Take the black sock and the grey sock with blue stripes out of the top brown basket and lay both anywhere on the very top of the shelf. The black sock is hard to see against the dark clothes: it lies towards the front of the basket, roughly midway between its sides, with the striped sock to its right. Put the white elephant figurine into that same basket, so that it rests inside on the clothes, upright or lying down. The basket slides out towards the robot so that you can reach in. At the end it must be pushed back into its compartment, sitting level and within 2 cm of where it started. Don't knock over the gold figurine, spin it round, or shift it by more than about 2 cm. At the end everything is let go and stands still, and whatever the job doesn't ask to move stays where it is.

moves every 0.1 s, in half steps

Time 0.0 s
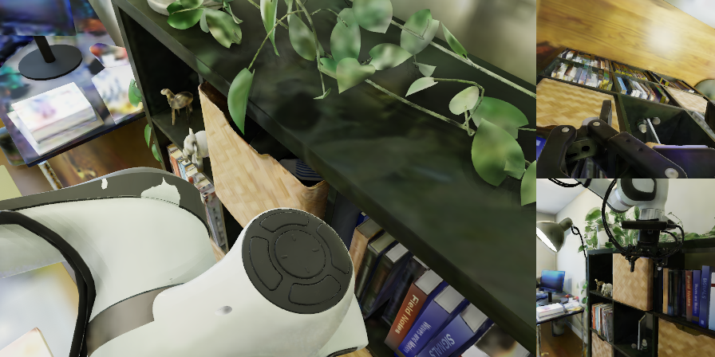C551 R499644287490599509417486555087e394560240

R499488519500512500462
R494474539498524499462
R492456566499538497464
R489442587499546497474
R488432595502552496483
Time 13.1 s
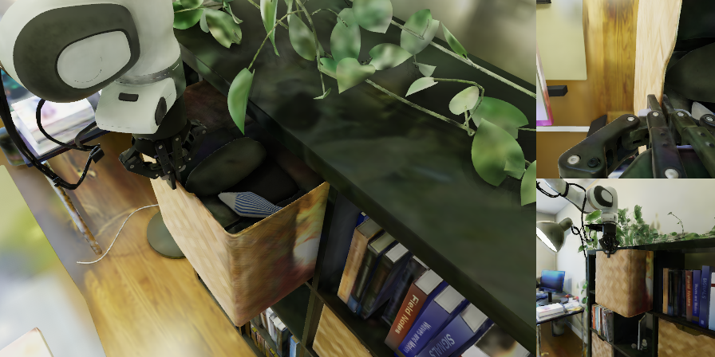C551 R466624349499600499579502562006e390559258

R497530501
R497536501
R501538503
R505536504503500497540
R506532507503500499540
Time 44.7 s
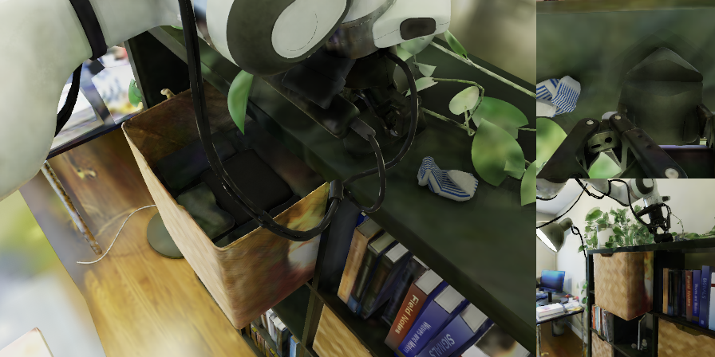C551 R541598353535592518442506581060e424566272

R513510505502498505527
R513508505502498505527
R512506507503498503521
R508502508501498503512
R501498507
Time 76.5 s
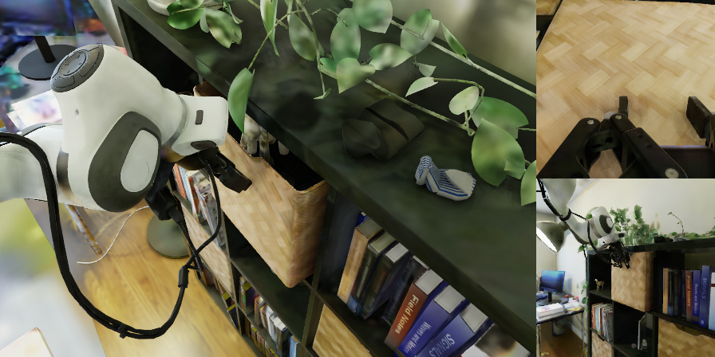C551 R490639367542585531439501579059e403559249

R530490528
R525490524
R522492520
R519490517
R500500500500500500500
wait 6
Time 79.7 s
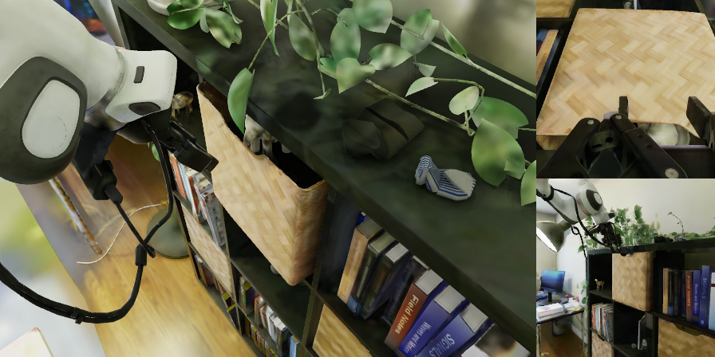C551 R478617359542585531439501580059e396562232

R497502497
R500502494
R502502494
R502502494
R502500496
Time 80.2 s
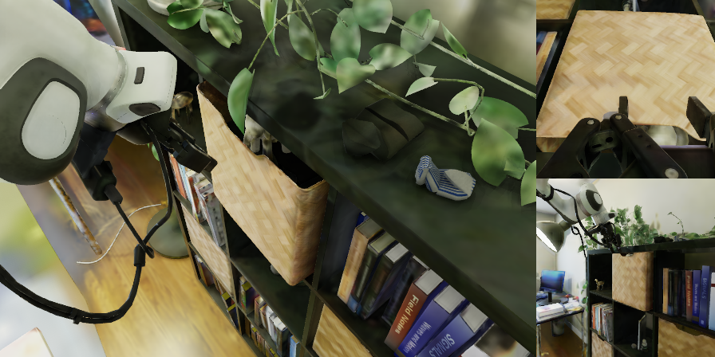C551 R477618359542586531439501579059e396562232

hold
hold
hold
hold
hold
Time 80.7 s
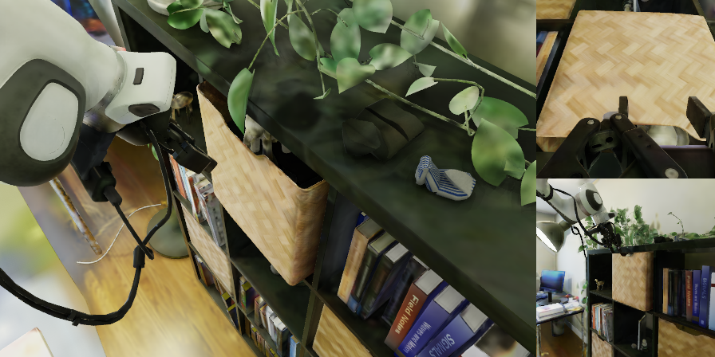C551 R477617358542585531439502579059e395562232

hold
hold
hold
hold
hold
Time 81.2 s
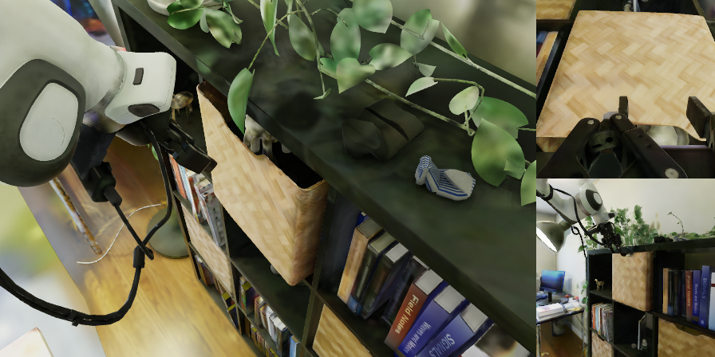C551 R477617358542585531439502579059e395562232

hold
hold
hold
hold
hold
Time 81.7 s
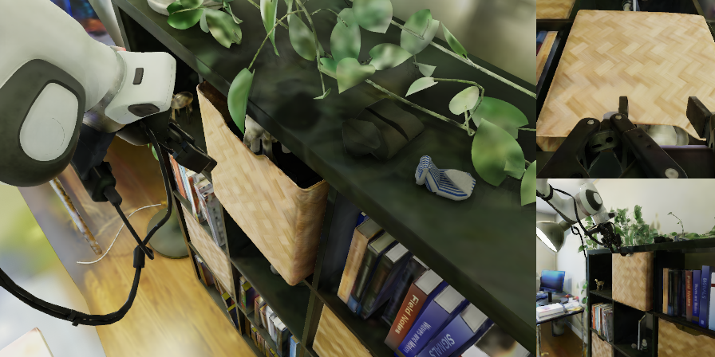C551 R477617358542585531439501579059e395562232

done
